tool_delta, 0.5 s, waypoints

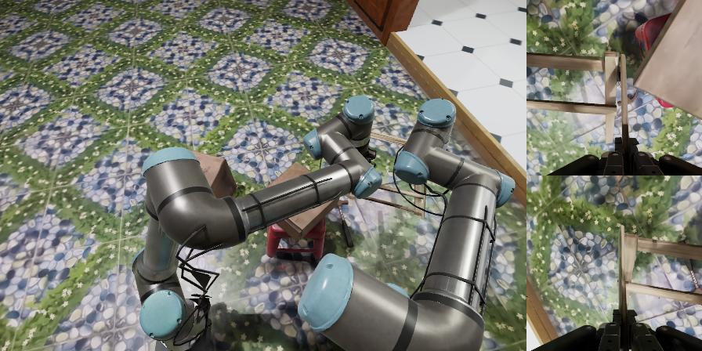R 496 738 503, 36 93 8, -90 33 28, 9. L 296 780 591, 22 96 19, -93 15 33, 8. Camera 1312, -2 82 57, 100 2 0

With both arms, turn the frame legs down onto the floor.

R462475706493549446491 L556431674494557455492
